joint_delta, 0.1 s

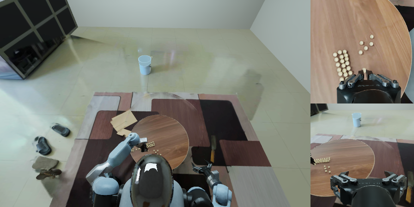R joints -111 78 72 135 18 -33 -39, 291 -331 248, 77 22 -60, 26 -97 -3, 104. L joints 35 -60 10 -90 28 37 72, 419 84 41, 4 -34 -94, -99 -11 0, 10. Camera -43 -9 1356, 62 3 -78, 6 -100 1

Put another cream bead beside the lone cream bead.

L484477532502515497510490
